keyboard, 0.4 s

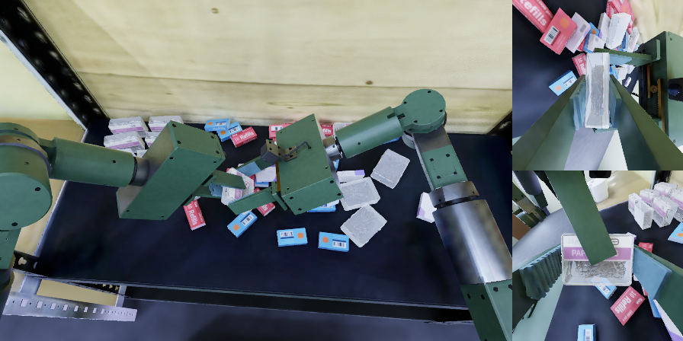R -38 443 202, -87 45 -19, -1 37 93, 70. L -52 440 204, 67 72 19, 66 -69 29, 20. Camera 547, -3 88 47, 100 3 0

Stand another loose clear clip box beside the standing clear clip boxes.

R> d28 r8 w14 k1 e2 l4 x6 L> a30 r15 w6 k3 q3 j3 x20
